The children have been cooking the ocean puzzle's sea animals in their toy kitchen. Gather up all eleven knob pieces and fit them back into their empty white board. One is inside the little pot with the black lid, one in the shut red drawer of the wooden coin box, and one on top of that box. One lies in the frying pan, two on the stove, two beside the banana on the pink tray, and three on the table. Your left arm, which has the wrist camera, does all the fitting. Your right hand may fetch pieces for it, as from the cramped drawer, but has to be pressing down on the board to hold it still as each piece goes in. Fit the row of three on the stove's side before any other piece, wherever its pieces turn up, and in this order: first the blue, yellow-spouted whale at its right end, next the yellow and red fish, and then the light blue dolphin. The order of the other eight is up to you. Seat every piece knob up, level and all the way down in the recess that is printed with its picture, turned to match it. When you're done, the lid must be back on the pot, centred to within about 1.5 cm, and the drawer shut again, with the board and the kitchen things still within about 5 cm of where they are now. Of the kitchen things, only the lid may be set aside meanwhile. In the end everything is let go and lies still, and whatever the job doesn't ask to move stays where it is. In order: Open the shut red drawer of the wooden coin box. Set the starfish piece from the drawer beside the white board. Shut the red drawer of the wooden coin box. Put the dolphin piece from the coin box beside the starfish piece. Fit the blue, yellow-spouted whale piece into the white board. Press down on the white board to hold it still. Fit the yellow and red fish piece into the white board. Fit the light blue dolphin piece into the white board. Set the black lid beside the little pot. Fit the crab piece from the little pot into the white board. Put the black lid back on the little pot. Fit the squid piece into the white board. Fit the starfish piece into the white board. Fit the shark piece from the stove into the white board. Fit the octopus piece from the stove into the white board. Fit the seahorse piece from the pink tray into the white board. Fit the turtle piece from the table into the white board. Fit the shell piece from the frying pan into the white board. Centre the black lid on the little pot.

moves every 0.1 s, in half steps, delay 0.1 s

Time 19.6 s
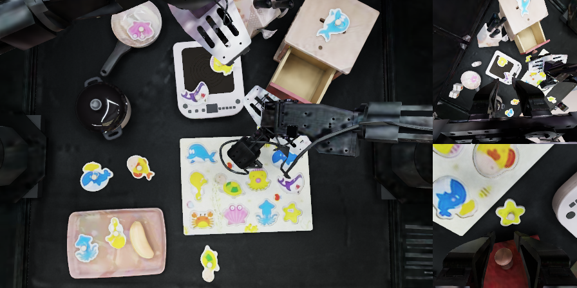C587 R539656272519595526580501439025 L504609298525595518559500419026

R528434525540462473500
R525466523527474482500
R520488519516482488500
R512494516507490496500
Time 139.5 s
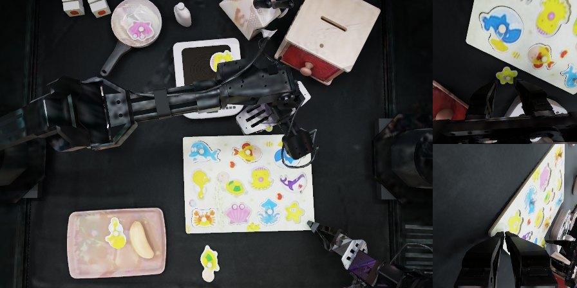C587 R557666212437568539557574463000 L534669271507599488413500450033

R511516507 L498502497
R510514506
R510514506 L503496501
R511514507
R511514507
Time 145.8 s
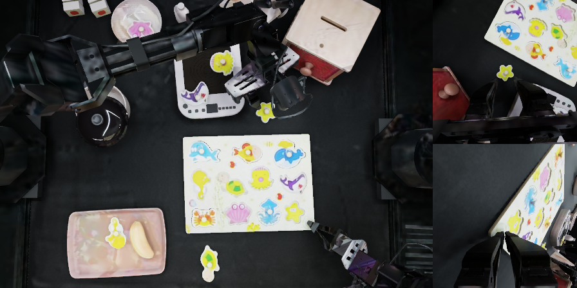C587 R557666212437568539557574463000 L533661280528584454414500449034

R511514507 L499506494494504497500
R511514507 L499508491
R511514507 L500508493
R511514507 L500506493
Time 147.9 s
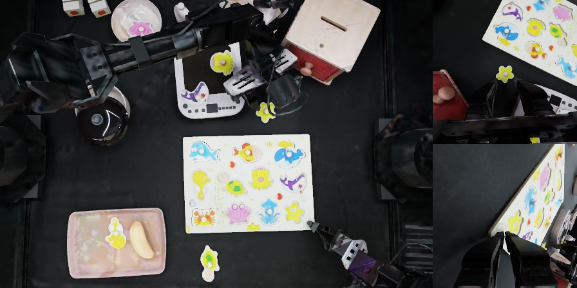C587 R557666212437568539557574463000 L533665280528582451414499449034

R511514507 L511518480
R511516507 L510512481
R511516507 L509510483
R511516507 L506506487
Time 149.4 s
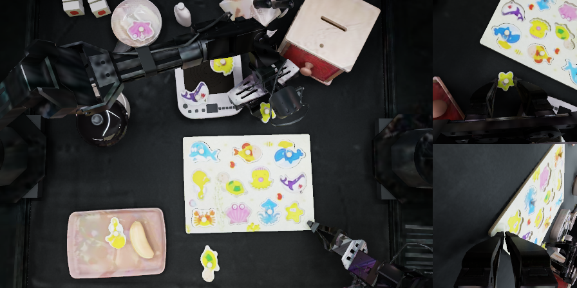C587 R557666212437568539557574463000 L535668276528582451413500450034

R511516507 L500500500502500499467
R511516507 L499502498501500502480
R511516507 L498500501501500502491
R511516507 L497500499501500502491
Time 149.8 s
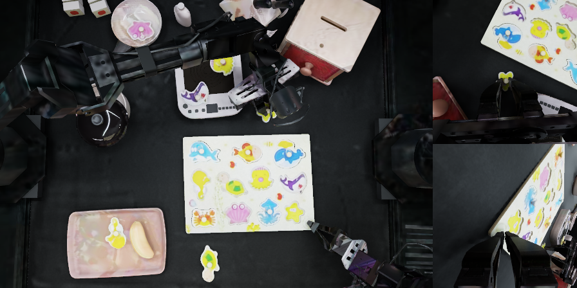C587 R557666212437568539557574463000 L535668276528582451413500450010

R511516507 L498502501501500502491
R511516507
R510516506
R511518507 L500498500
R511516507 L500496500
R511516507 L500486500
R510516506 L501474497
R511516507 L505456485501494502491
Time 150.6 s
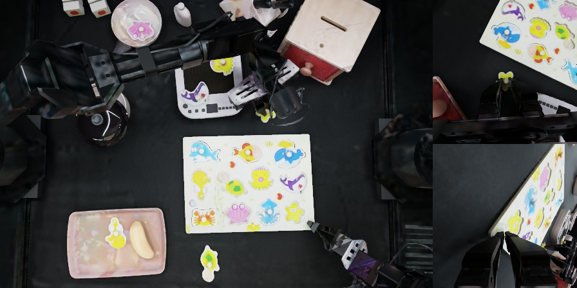C587 R557666212437568539557574463000 L534668276527583451413499450010

R511516507 L512438472503490501491
R510516506 L522434439503484501491
R511516507 L528442412504480502491
R511516507 L531458383504472507491
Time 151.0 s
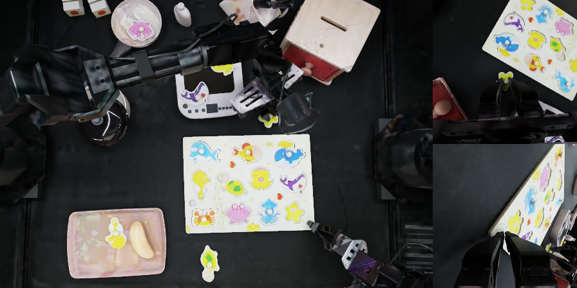C587 R557666212437568539557574463000 L537662268528585455419495441010

R511516507 L536468366505468509491
R511516507 L537474356505464509491
R510516506 L538478358505464509491
R511516507 L536480371506466506491
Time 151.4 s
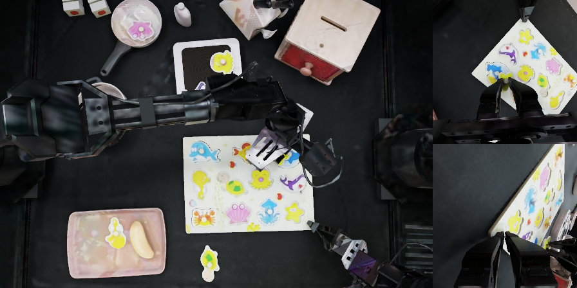C587 R557666212437568539557574463000 L542660244529588463435489424010

R511516507 L538480381505468501491
R511516507 L533498400504474502491
R510516506 L530504416503478501491
R510516506 L523512443503486501491
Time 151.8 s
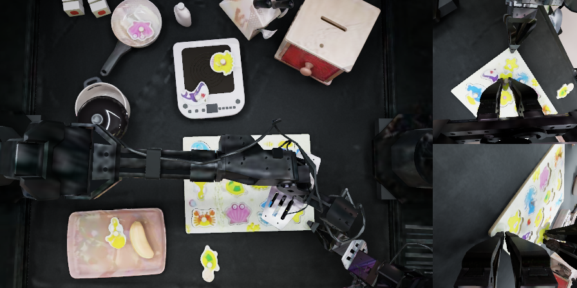C587 R557666212437568539557574463000 L547658224532590470450489414010

R511516507 L517518462502490499491
R511516507 L512524484
R511516507 L510520497
R510516506 L508510502
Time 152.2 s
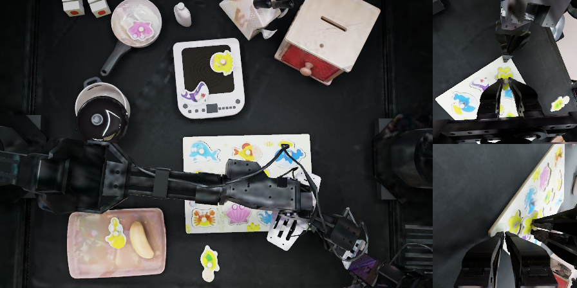C587 R557666212437568539557574463000 L549662218532590472453490412010

R511516507 L506504503
R511516507 L505498501
R511516507 L505500504
R511516507 L502500503
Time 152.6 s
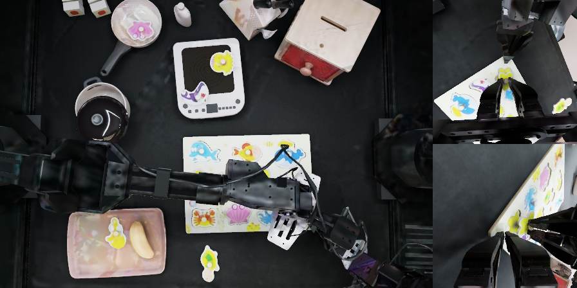C587 R557666212437568539557574463000 L549662218533590472453490412010

R510514506
R510514506 L502500503
R511516507
R511516507
R511516507
R511516507
R511516507
R510516506
R511516507
R511516507
R511514507
R510516506 L503502498
R511516507 L505506497
R511516507 L506508494500498500491
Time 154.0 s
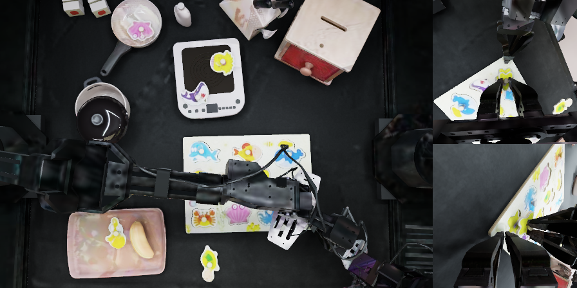C587 R557666212437568539557574463000 L549663218533590472453490412010

R511516507 L507510496
R511516507 L507508496
R511516507 L505504497
R511516507 L504502495
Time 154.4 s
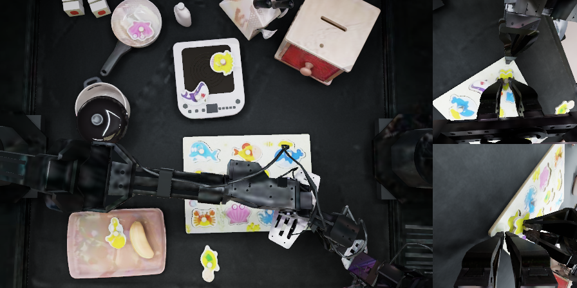C587 R557666212437568539557574463000 L550664219533590473455490411010

R511516507 L504498495
R511514507 L502500496
R511514507 L503500494
R510514506 L502502496
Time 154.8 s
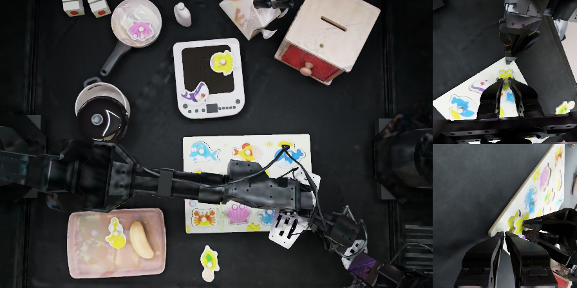C587 R557666212437568539557574463000 L550664219533590473455490411010

R511516507
R511516507
R511516507
R511516507
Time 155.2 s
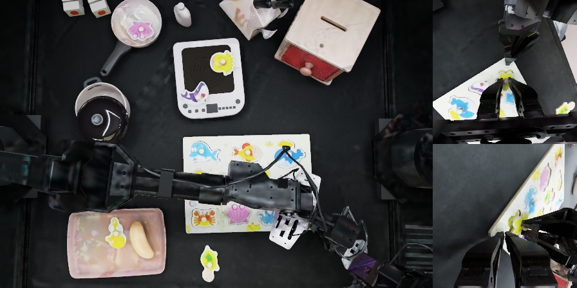C587 R557666212437568539557574463000 L550664218534590473454490412010

R511514507
R511516507
R511516507
R510514506 L499504498503500501491
R511514507 L502506499
R511516507 L502508496
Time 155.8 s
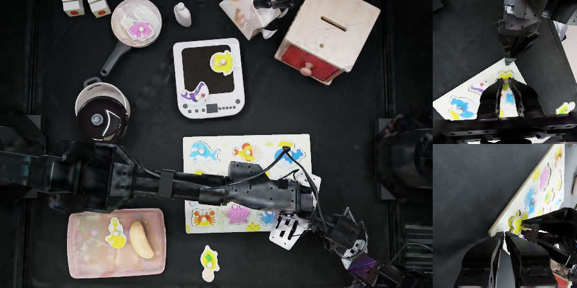C587 R557666212437568539557574463000 L550665218534590473455491411010

R511516507 L505508497
R511514507 L504504500
R511516507 L504502500
R511514507 L503502501
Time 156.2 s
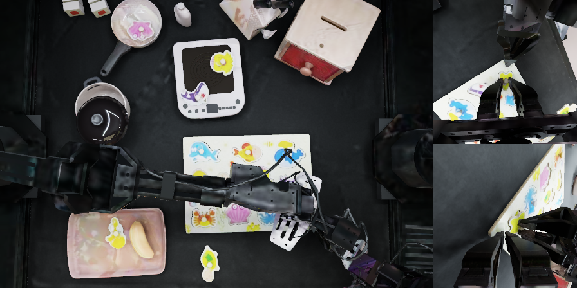C587 R557666212437568539557574463000 L551666217534590473454491411010

R511514507 L503504501
R511516507 L501504502499498494491
R511516507 L498504501500498488491
R511516507 L497506502500498484492
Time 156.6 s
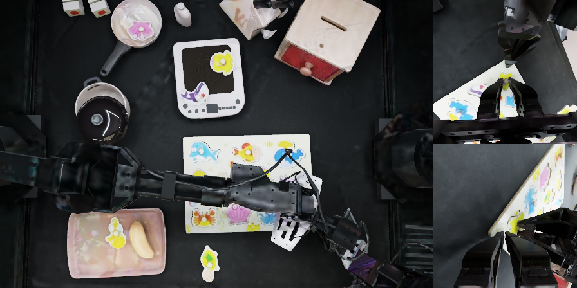C587 R557666212437568539557574463000 L551666217536589473455492411010

R511516507 L495506503502500483491
R511516507 L495508503501500481491
R511516507 L495510503501500481491
R511518507 L494508501501500481491
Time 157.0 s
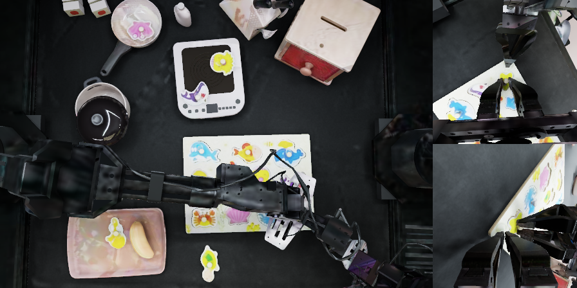C587 R557666212437568539557574463000 L551666217546585473455497411010

R511518507 L492508502500500484491
R510516506 L492508502501500490492
R511516507 L494506501
R511516507 L494506501
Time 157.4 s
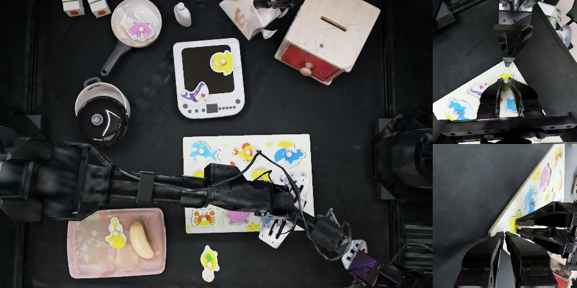C587 R557666212437568539557574463000 L551667217552581474455500411010

R511516507 L494506501
R511516507 L495506503
R510514506 L494506501
R511514507 L494504501
R511514507 L493506504
R510514506 L494504501
R510514506 L495504503
R511514507 L495504503501500502517
R511514507 L495500503500500500517
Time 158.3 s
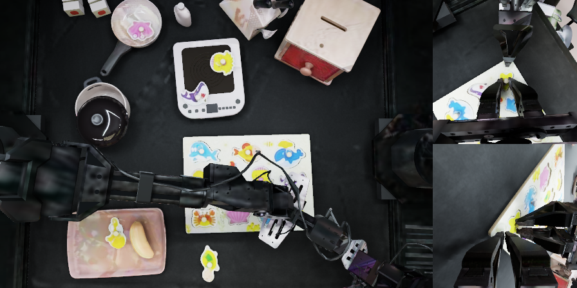C587 R557666212437568539557574463000 L551667218552581474455500411012

R510514506 L493490504501500502513
R511514507 L498472504
R510514506 L488452511501496502500
R511512507 L486432520500492500500
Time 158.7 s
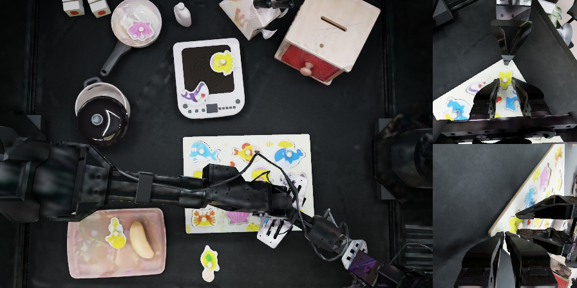C587 R557666212437568539557574463000 L549667218550583474455500411025

R511512507 L467428542499488498500
R511512507 L451438563500484500500
R511512507 L429454594500476500500
R511514507 L415462614501470502500
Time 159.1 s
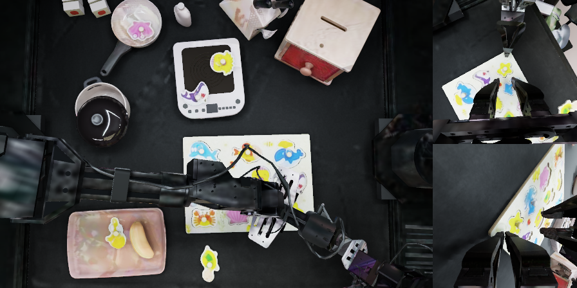C587 R557666212437568539557574463000 L539658227551583479463499407025

R511514507 L407466623500466500500
R510514506 L402474622501464502500
R511516507 L398480619501464502500
R511516507 L397484617503464501500
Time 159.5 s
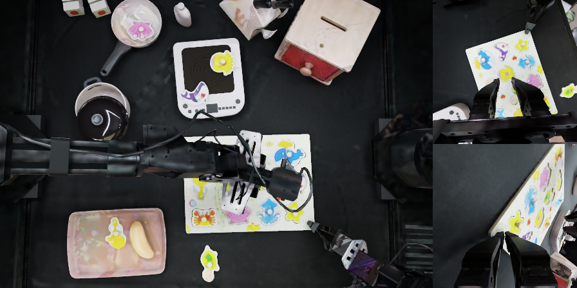C587 R557666212437568539557574463000 L524654244553584489480499402025

R511516507 L397486617502464499500
R511518507 L399490616502466499500
R511518507 L399492614501468497500
R510516506 L400496611499468498500
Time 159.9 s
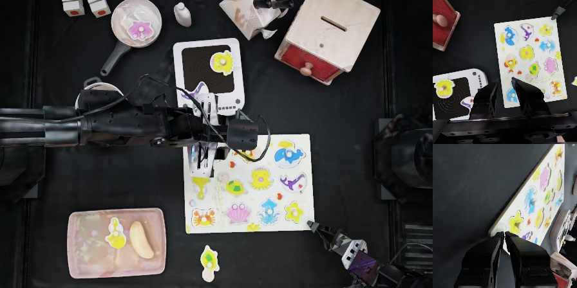C587 R557666212437568539557574463000 L507651263555583500500500400025

R511516507 L412500599499472498500
R511516507 L421504587500478500500
R510516506 L440510567500484500500
R510516506 L453514555500486500500
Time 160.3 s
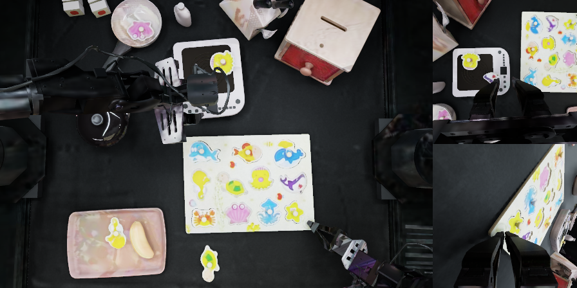C587 R557666212437568539557574463000 L494651278556582508513501401025

R511516507 L472518535498490501500
R511516507 L485522522498494501500
R511516507 L491520512
R511516507 L492520507
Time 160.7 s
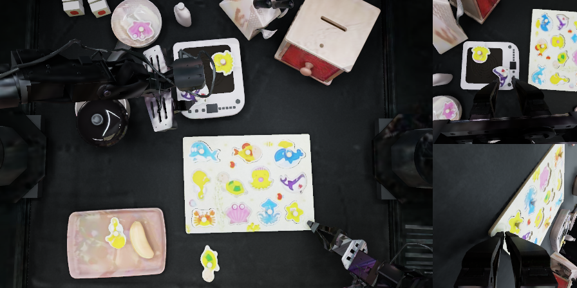C587 R557666212437568539557574463000 L491651282557581510516501401025

R511516507 L491520508
R511516507 L492518507
R511516507 L491518508
R510518506 L491518505
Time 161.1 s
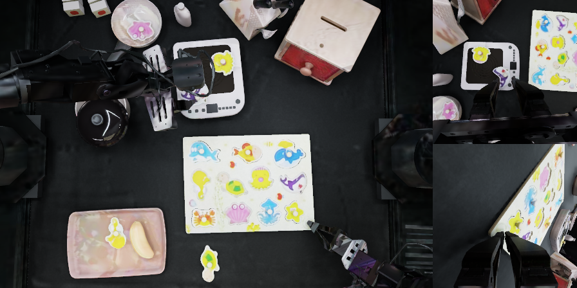C587 R557666212437568539557574463000 L491652283557581510517500401025

R511516507 L491518505
R511516507 L496510505
R511516507 L499504503
R511516507
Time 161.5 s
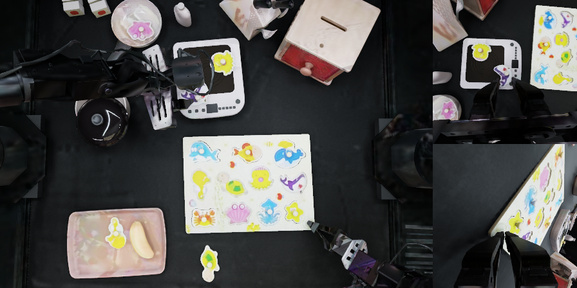C587 R557666212437568539557574463000 L490654283556582510517500401025

R511516507
R511516507
R510514506 L506506499
R511516507 L510512497
R511514507 L517518497
R511516507 L521518497
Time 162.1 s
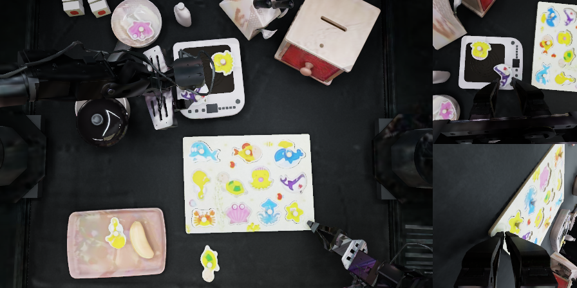C587 R557666212437568539557574463000 L490657284554583510518500402025

R511516507 L525514499
R511516507 L526510497
R511516507 L525504495
R511514507 L523502496
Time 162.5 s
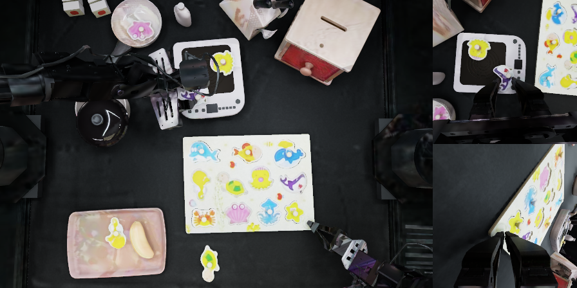C587 R557666212437568539557574463000 L492660284554584510519500402025

R511514507 L519500493
R511514507 L518496494
R511514507 L513494495
R511514507 L512494493
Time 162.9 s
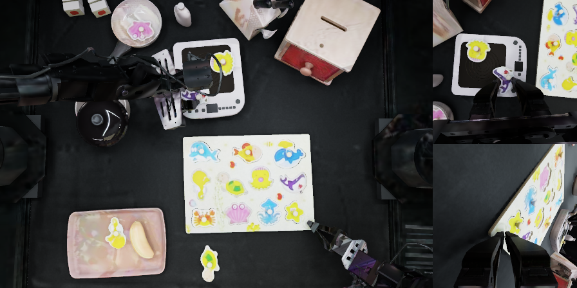C587 R557666212437568539557574463000 L493661284555583510519500402025

R511514507 L512494493
R511514507 L512494493
R511514507 L509494495
R511514507 L505494497
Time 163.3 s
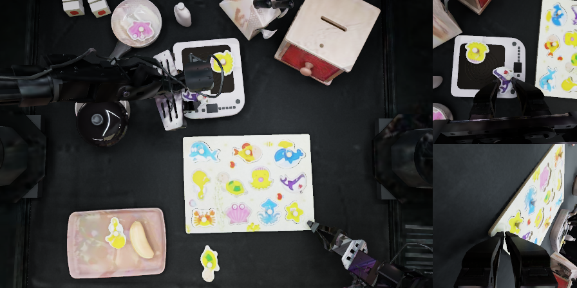C587 R557666212437568539557574463000 L494661283555583510518500402025

R511514507 L503496501
R511514507
R511514507
R511514507
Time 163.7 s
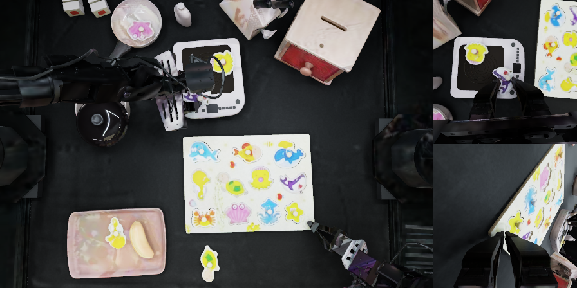C587 R557666212437568539557574463000 L495661283555583510518500402025

R511514507
R511514507
R510514506
R511514507 L507498496503500501500
R511514507 L515498494
R511514507 L513498495
R511514507 L505502497
R511514507 L497504499
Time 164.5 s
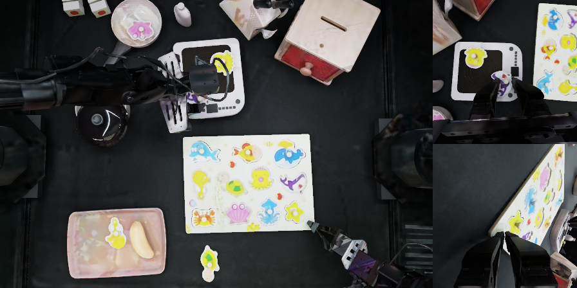C587 R557666212437568539557574463000 L497659283556582511517502401025

R511514507 L497504499
R510514506 L498504501
R511514507 L498504501
R511514507 L498504501
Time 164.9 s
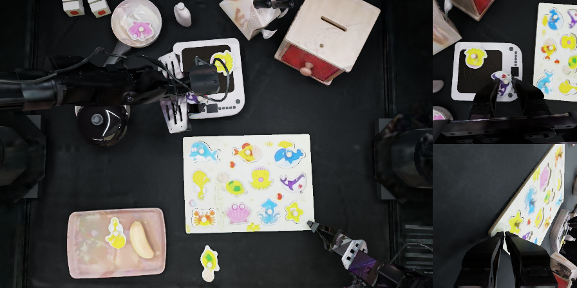C587 R557666212437568539557574463000 L497660283555582511517502401025

R511514507 L497504499
R511514507 L498502501
R511514507
R511514507
R510514506
R511514507 L500502500500500500476
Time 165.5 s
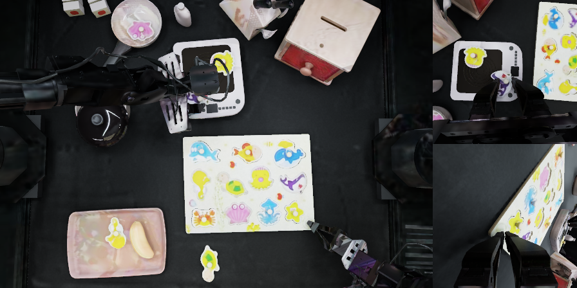C587 R557666212437568539557574463000 L497660283555583511517501402025

R511516507 L499504503500500500475
R511516507 L500504500500500500487
R511514507 L498502501500500500491
R511516507 L498502501501500502491
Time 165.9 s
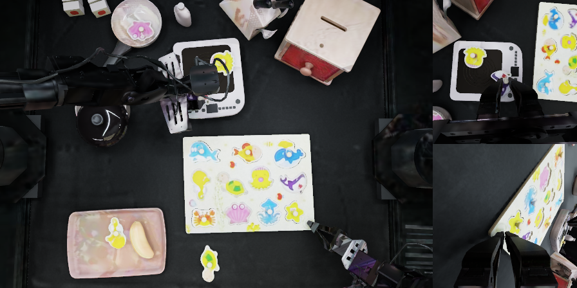C587 R557666212437568539557574463000 L497660283555583511518501402010

R511516507 L498500501501500502492
R511516507 L500488500
R511516507 L502476496
R510516506 L521470481503504501491
